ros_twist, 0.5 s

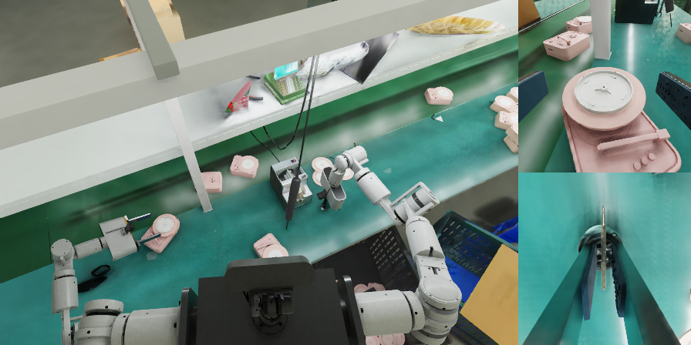R 519 -314 34, 0 0 -100, 99 17 0, 12. L 440 436 103, 47 -81 -35, -87 -50 -1, 93. Camera -103 21 1254, 56 -3 -83, -7 -100 -1

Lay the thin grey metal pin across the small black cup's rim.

right_twist: {linear: {x: -0.003, y: 0.005, z: 0.039}, angular: {x: 0.00, y: 0.00, z: 0.02}}
right_gripper: {position: 0.076}
left_twist: {linear: {x: 0.000, y: 0.000, z: 0.000}, angular: {x: 0.00, y: 0.00, z: 0.00}}
left_gripper: {position: 0.094}
